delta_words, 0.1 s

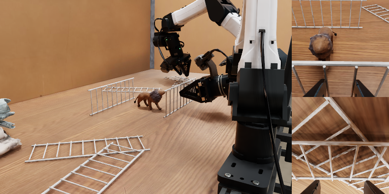R 176 197 1242, 36 91 22, -54 1 84, 41. L 118 183 787, -83 29 48, 50 0 86, 27. Camera 243, 0 24 97, 100 0 0

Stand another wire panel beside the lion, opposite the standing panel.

R left 1 down 10 near 2 tipaway 0 open 1 L left 3 down 8 near 3 ccw 1 close 13
